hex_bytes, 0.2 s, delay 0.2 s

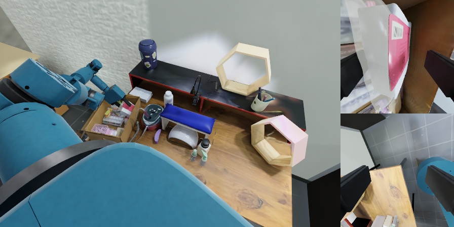R 563 631 -63, 18 96 20, -63 27 -73, 72. L -290 799 731, 59 80 -12, 78 -60 -17, 71. Base. Head 43 50. Camera 886, 1 77 64, 100 -1 0

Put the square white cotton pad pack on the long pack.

8008008008008008000007FA8017FF7F9800808B7D800800800800800
